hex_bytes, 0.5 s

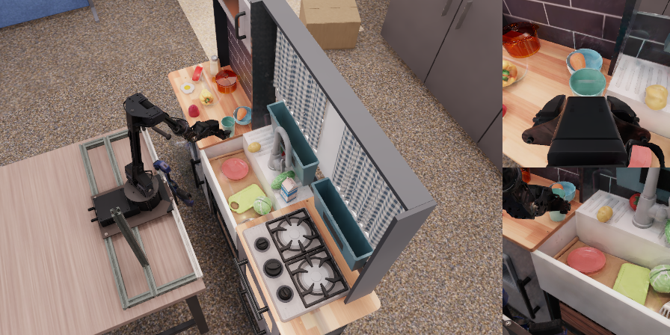R -108 1158 912, 55 57 62, 75 0 -66, 53. Camera 1214, 0 84 55, 100 1 0

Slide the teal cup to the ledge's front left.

8338058CA800800800000
